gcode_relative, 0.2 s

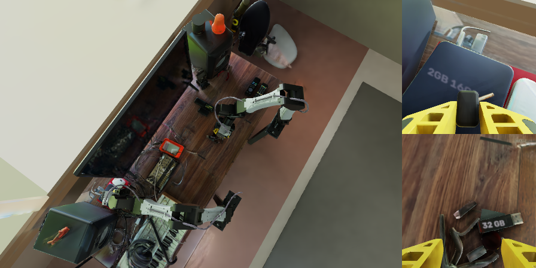R 259 -32 64, -2 66 -75, 98 17 12, 47. L 551 569 102, 70 31 -64, 41 -91 0, 17. Camera 221 236 1251, 11 -17 -98, -83 -55 0

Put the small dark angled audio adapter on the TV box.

T1 G91 G1 X-0.6 Y-0.2 Z0.1 A0.0 B0.2 C0.1 S45.8
T2 G91 G1 X0.0 Y-0.1 Z0.1 A0.0 B0.0 C0.0 S0.0
